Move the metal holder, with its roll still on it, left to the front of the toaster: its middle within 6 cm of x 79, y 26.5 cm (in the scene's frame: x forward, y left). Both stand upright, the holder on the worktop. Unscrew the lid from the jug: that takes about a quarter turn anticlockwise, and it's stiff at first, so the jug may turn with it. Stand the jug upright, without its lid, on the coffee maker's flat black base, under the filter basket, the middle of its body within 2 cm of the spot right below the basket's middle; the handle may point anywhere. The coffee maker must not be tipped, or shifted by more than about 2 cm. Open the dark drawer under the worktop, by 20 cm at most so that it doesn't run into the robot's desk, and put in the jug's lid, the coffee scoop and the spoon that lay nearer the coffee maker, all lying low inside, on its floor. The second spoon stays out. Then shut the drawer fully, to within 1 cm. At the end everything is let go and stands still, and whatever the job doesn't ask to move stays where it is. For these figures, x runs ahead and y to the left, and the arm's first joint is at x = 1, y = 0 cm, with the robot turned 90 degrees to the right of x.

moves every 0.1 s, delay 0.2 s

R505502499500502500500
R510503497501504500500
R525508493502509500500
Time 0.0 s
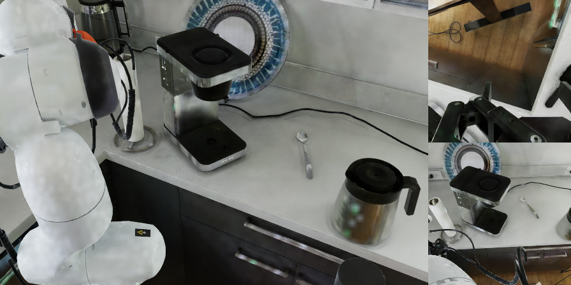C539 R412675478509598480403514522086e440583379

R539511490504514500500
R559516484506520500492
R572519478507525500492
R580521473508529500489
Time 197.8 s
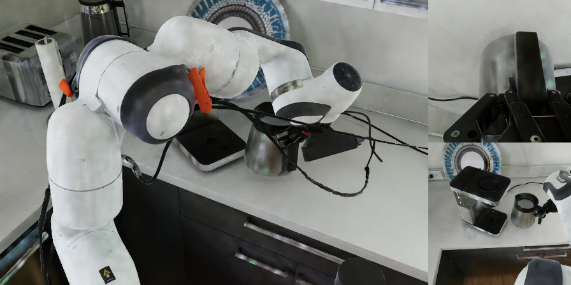C539 R549690483481587545408499462030e470588391

R500502501
R499504501
R499504501
R499504501
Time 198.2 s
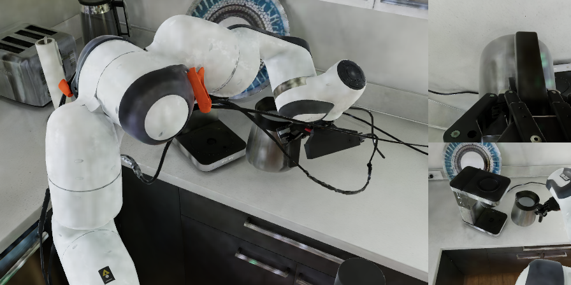C539 R550687484480586547408500462030e470588391

R500504500
R501504500
R501503500
hold
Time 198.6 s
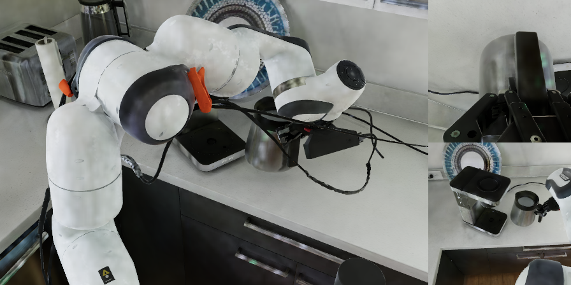C539 R549688484480586547408499462030e470588391

hold
hold
hold
R499499502
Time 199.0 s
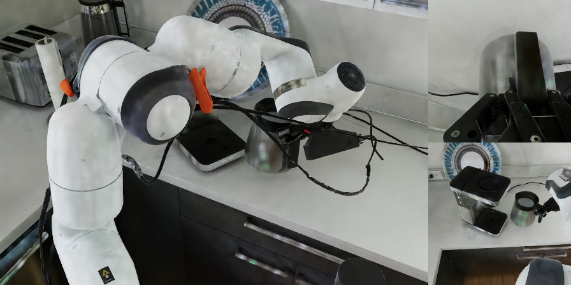C539 R549689484480586547408499462030e470588391

R497499503501500499490
R491498506502500498490
R485498508503500497490
R477499510503500497490
R470499510503500497490
R465498511502500497490
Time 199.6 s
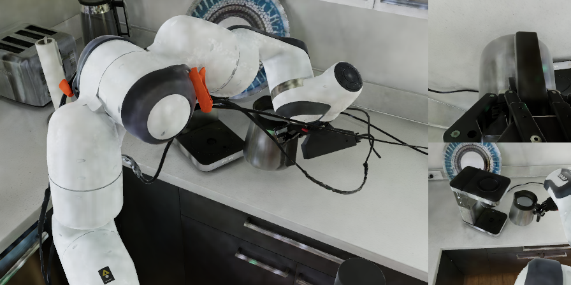C539 R548689487480585549408500462030e469588391

R462498511
R461497511
R461497511
R462497510
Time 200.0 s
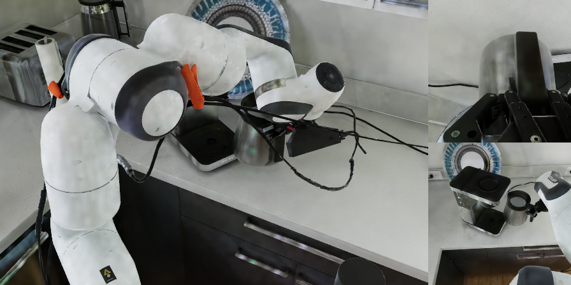C539 R539689492480584550408502461030e466587391

R463496510
R463496510
R464495511
R464495511
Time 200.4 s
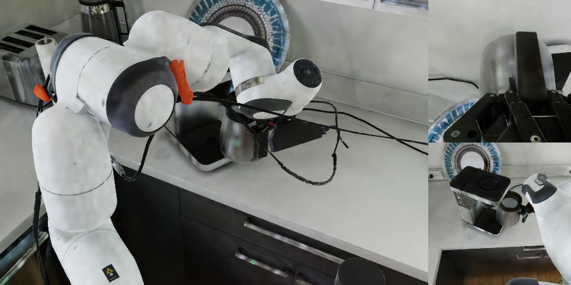C539 R529690497480584550408502460030e462586391

R464495511
R466495510
R467495509
R471495508
